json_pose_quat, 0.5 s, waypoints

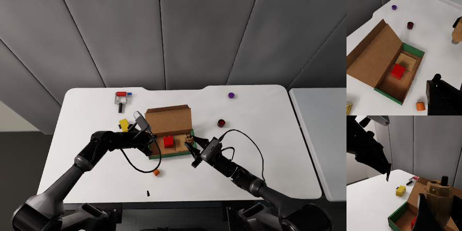R 262 -68 269, 64 76 -7, 76 -65 -6, 32. L 268 76 278, 33 -62 -71, -81 -57 12, 7. Camera -46 5 1025, 49 -1 -87, 0 -100 1
{"right": {"position": [0.262, -0.068, 0.269], "rotation": [0.306, -0.672, -0.289, -0.610], "gripper": 0.032}, "left": {"position": [0.268, 0.076, 0.278], "rotation": [0.222, 0.831, -0.406, 0.308], "gripper": 0.007}}

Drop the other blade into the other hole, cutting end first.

{"right": {"position": [0.262, -0.068, 0.268], "rotation": [0.306, -0.672, -0.289, -0.609], "gripper": 0.019}, "left": {"position": [0.271, -0.030, 0.350], "rotation": [0.350, 0.736, -0.447, 0.369], "gripper": 0.000}}
